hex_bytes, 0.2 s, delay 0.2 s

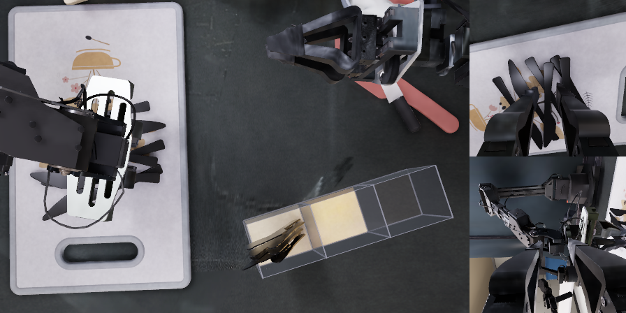R 50 482 136, -100 2 9, 2 100 5, 26. L -118 674 49, 0 100 0, -15 0 -99, 20. Camera 709, 2 100 7, 100 -2 0

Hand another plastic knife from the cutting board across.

82C80281482582E84B9B2800800800800800800B17
